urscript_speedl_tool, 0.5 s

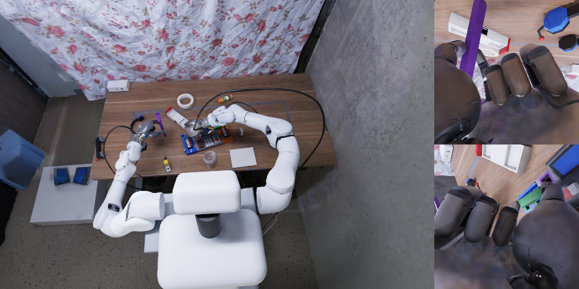R -167 1212 743, -21 78 58, 97 10 22, 44, tips -48 -129 238, -49 -185 243, -20 -140 138, -1 -142 133, 16 -149 128. L -338 1193 744, 51 82 25, -46 2 89, 11, tips -80 151 210, -80 176 215, -43 152 124, -25 150 119, -8 162 112. Camera 1305, -1 88 47, 100 1 0

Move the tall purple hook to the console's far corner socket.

speedl(in_tool([-0.009, -0.012, 0.013, 0.04, 0.02, -0.10]), a=5) # right
rq_move(255) # right
set_thumb([0.000, 0.000, 0.000]) # right
set_index([0.000, 0.000, 0.000]) # right
set_middle([0.000, 0.000, 0.000]) # right
set_ring([0.000, 0.000, 0.000]) # right
set_little([0.000, 0.000, 0.000]) # right
speedl(in_tool([0.000, 0.000, 0.000, 0.00, 0.00, 0.00]), a=5) # left
rq_move(255) # left
set_thumb([0.000, 0.000, 0.000]) # left
set_index([0.000, 0.000, 0.000]) # left
set_middle([0.000, 0.000, 0.000]) # left
set_ring([0.000, 0.000, 0.000]) # left
set_little([0.000, 0.000, 0.000]) # left
